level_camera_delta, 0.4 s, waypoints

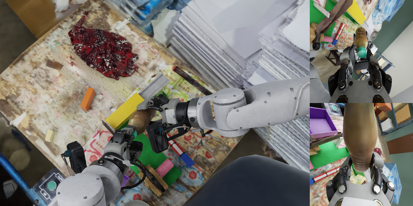R -32 802 241, -87 48 11, -25 -62 75, 52. L -57 717 164, 26 69 68, -6 -69 72, 28. Camera 998, 0 95 32, 100 0 0

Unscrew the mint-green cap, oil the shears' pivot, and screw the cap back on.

R499499498500499500459 L501502500513535534472
